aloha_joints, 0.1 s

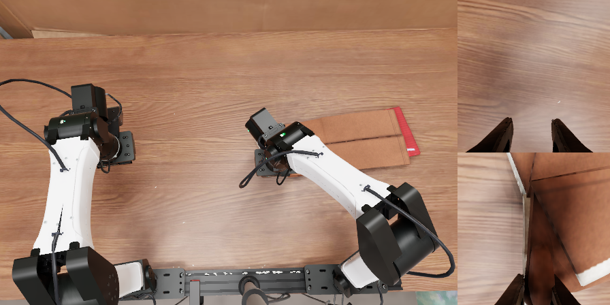R joints 33 99 68 -55 3 31, 279 -81 75, 11 -1 -99, 4 -100 1, 15. L joints 8 86 72 -67 0 -1, 294 292 160, 16 2 -99, 15 -99 0, 29. Camera 35 36 906, 33 0 -94, -2 -100 0
[0.135, 1.505, 1.262, -1.163, 0.000, -0.010, 0.32, 0.582, 1.736, 1.182, -0.968, 0.056, 0.550, 0.16]

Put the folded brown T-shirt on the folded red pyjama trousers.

[0.135, 1.505, 1.262, -1.163, 0.000, -0.010, 0.34, 0.404, 1.487, 1.154, -0.995, -0.166, 0.370, 0.00]
